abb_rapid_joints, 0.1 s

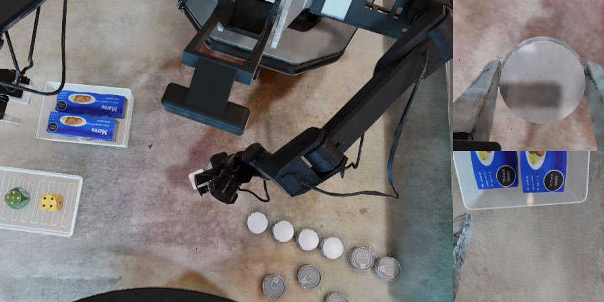R joints -40 121 -102 40 42 -135, 327 -523 204, -5 29 -95, 99 17 0, 93. L joints -34 142 -95 -25 14 36, 345 2 65, 25 -31 -92, -77 -64 1, 62. Camera 434 66 1144, -16 -5 -99, -32 95 0
T_ROB_R: MoveAbsJ [-39.5,121.1,-101.7,39.9,42.5,-135.4], vmax, fine, tool0;
T_ROB_R: g_MoveTo 92.6;
T_ROB_L: MoveAbsJ [-34.3,142.1,-95.4,-25.5,13.6,35.7], vmax, fine, tool0;
T_ROB_L: g_MoveTo 62.4;

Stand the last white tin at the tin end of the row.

T_ROB_R: g_MoveTo 92.8;
T_ROB_L: MoveAbsJ [-34.9,141.6,-95.7,-25.5,13.7,35.6], vmax, fine, tool0;
T_ROB_L: g_MoveTo 21.6;
